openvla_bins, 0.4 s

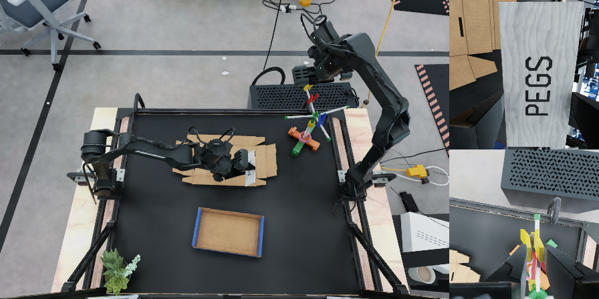R 307 -236 928, -8 9 99, 98 -15 9, 13. L 81 74 944, 87 22 45, 50 -36 -79, 53. Camera 1025, 0 -42 -91

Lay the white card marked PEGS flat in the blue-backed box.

71 171 125 122 99 147 36 128 128 128 128 128 128 37
